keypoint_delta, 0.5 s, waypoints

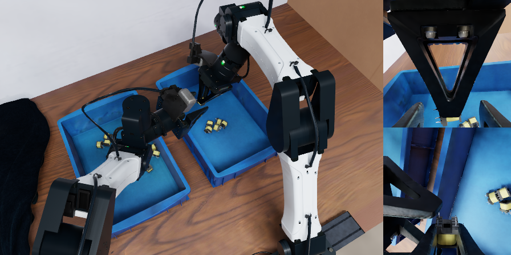R 28 661 504, -46 87 -16, 66 46 60, 13. L 11 663 489, 79 11 60, 58 18 -79, 46. Camera 834, 0 85 53, 100 0 0

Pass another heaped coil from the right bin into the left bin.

R501500500501502502495498497 L505516508500507500492508506
